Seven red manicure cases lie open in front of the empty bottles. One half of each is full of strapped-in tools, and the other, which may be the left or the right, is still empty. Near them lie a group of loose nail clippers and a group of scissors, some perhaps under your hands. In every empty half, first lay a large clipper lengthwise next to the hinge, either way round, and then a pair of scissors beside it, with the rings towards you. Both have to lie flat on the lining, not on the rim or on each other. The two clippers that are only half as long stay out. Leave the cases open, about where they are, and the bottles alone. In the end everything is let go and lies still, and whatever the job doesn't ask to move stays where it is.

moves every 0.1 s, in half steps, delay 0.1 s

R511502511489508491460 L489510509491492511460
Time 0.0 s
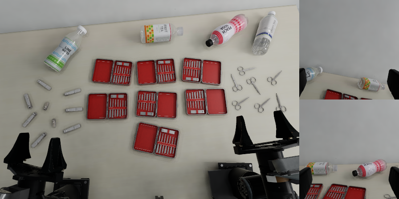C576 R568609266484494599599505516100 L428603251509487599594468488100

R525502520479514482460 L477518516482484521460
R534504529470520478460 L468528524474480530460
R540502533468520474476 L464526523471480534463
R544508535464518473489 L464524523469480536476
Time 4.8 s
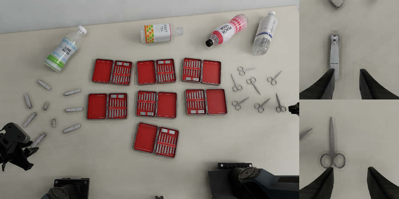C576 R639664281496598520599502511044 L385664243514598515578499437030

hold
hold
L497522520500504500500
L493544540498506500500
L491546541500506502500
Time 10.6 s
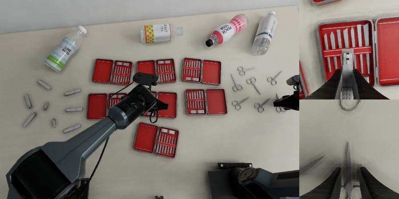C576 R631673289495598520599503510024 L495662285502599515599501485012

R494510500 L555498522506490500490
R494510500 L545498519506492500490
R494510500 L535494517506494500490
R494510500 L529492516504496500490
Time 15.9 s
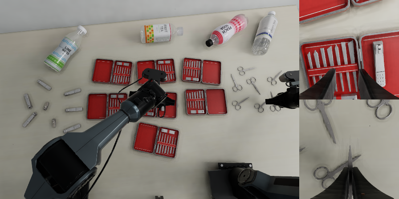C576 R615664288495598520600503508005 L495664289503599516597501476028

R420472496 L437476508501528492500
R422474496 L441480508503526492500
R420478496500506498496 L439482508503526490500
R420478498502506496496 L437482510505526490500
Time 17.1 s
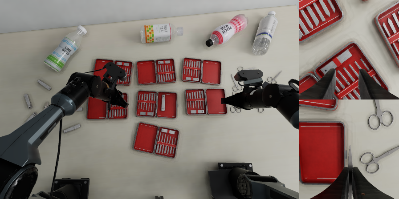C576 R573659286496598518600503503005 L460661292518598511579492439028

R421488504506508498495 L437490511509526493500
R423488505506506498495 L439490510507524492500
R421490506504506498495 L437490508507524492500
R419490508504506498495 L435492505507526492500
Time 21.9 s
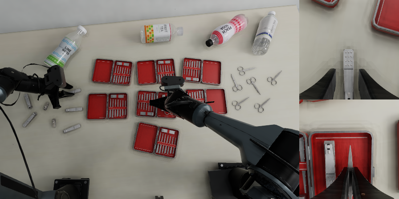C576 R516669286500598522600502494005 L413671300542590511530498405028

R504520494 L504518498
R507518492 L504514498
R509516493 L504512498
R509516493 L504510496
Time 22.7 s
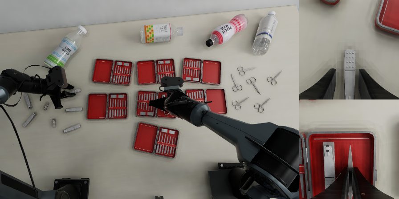C576 R516672285500598521600501494005 L413673301542590513532499405018

R502504498 L505508492498500500491
L503508490
L503508490
L503508492
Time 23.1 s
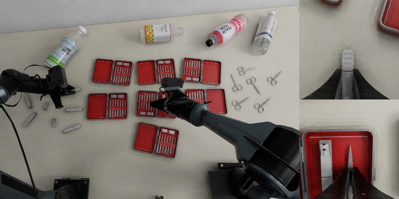C576 R516672285501598521600501494005 L413673301542590513532499405013

R500498500500498500514 L503492492498502500505
R500498500500498500512 L503476492
R500482500500500500508 L520456497494488504490
R500464500 L536438505494476506490
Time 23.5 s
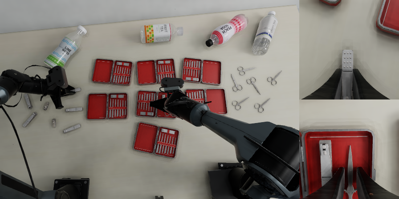C576 R516672285501598521600501494016 L413672300542590513533498405013

R519450509500512500500 L553430518493466508490
R537440521498526500500 L562434527497462508490
R556446530498536500527 L564446533499460508490
R570456535498540500527 L566452535499460508490
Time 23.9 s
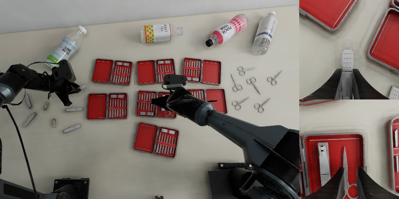C576 R520666287503598521599500486028 L425664302535593513549494413012

R576466536498540500515 L568458537502460506490
R575470538498540500500 L567460539504460506490
R575474538500540500500 L569462541506460506490
R575476540500538500500 L569462543508460507490
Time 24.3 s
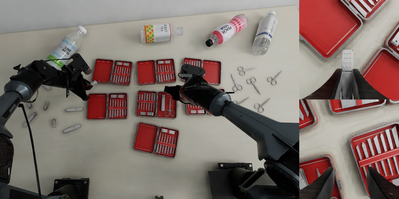C576 R533662293508598518594498466042 L437662304529595515566492425012

R575480540500538498500 L571460549510460505490
R577480540502536498500 L570458553512460505490
R579484540502536498500 L572460553512460503490
R581488540502536496500 L572466551512460503490
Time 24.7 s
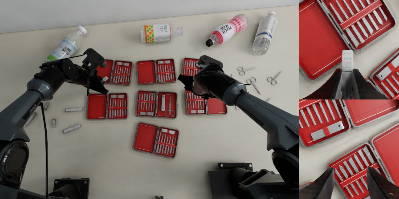C576 R545660300512598517585498448043 L450660308520596520580496440012

R581490540502536496500 L575474549510462503490
R581494538502536496500 L575476549510462501490
R581496538502536496500 L577476550512460501490
R581496538502536494500 L577476546512460499490
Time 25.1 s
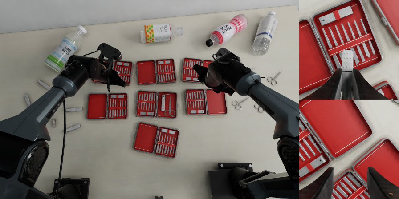C576 R558660306517597516574498432043 L462660313513596526590499457012

R581498538502536494500 L577478544512460499490
R583498538502534494500 L575480542510462499490
R584500536502534494500 L575482542510460499490
R584502536502536494500 L575484542512460499490
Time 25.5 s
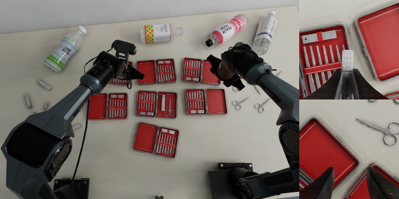C576 R570660313522596514560498420043 L476661318506595531597502476012

R582504536504536494500 L575486540512460499490
R584506536504536494500 L573486539514460497490
R558502524502524496500 L548482532512472497490
R553502522502524496500 L540484529512474497490
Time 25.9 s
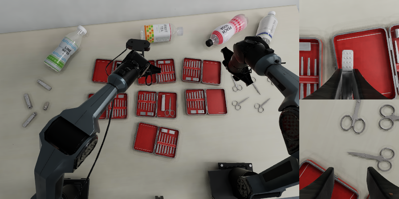C576 R581662318526596512546498411043 L487664321499594534600503493012

R549502520502522496500 L538484529512474497490
R549504522504524496500 L540484531512472497490
R539500513502518496500 L528482522510480497490
R533500510502516496500 L515482517508488499490
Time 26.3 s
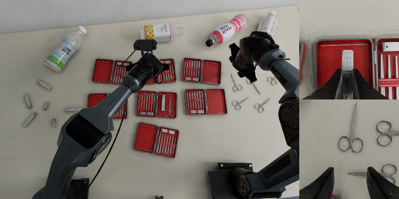C576 R589663322529595511535500406043 L494667324494593537600503506012

R529502510502514496500 L505482516508494499490
R529502510502514496500 L501482518508496499490
R527502508502512498500 L503480516508496499490
R526500508502512498500 L505480516508496497490
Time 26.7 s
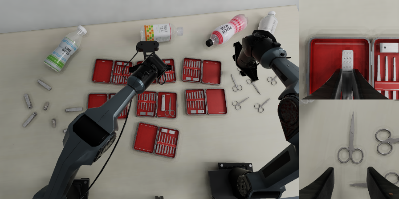C576 R592665323531594510530500404043 L494669324493593537600504508012

R524500508502510498500 L507480517508498497490
R523500510502510498500 L507478519508498497490
R523500510500510498500 L507478519508498497490
R518496507500508498500 L507474519508498495490
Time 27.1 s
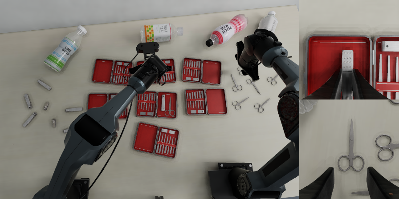C576 R595666324532594510526501403043 L495670323492593536600505508012

R514494501500506498500 L507470519510498495490
R510494499 L507468519510498495490
R508494499 L507470519510498495490
R508494499 L505470518508500497490
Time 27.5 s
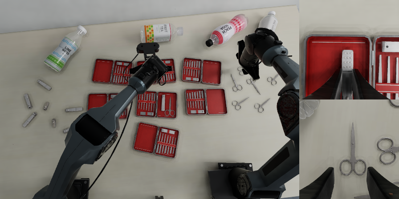C576 R595666325533594510524501403043 L495670324493593537599504509012

R508494499 L505472516508500497490
R506494498 L503474512506500496490
R504496500 L501482508
L500488506
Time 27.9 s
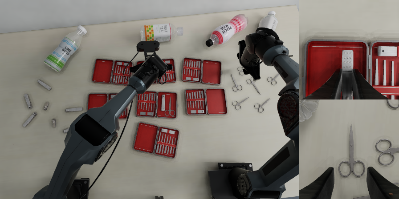C576 R596665325533594509523501403043 L495668325494592539600503509012

L500494504
L498498502
L498498502
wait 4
R524518504500498500482 L504508500
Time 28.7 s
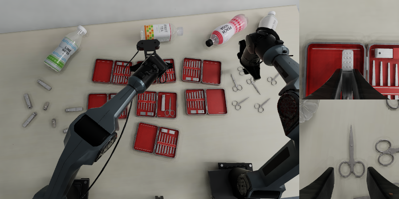C576 R596665325533594509523501403043 L496667325494592540600503509012

R548536507500498500482 L508516499
R549540510500498500490 L508518499
R533538510 L506528498
R515530511 L504536496
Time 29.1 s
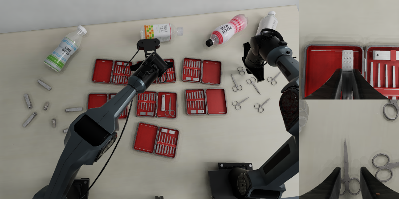C576 R604670324534594506521499402025 L496667326495591541600502510012

R505522510504494500500 L504534496
R499518510502494500500 L502530494
R497516508 L501526492
R496518502 L501524492
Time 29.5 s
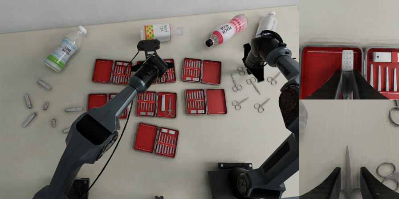C576 R604673325534594507522500402025 L497668327495591541600501510012

R496516504 L499524490
R496512504 L499524490
R496512504 L499526490496500504490
R496514502 L501522490
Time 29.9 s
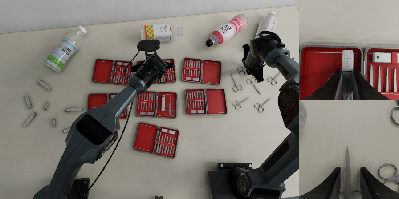C576 R604673325534594508523500403025 L497670327495591541600501510012

R496514502502498502481 L501516492498500504514
R496514502502498502481 L502506496498500502506
R496514498500498502492 L500500498
R496512496
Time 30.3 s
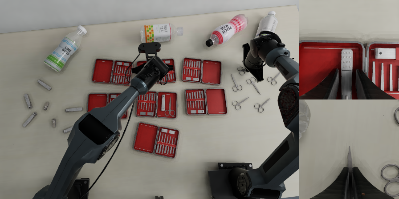C576 R604673326534594509523501403006 L497672326494591540600503509019

R496512496
R496512496
R496512496
R496496496 L500480500
R496478496 L500464502
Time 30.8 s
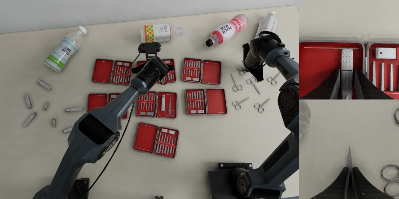C576 R604673326534594509523501403006 L497671326494591540599503510018

R472462494496488504495 L486458493498490496500
R448446496496476506495 L473456482495480492500
R442438498498472506500 L467460480493476489500
R424444499498468506496 L460468475491470487510
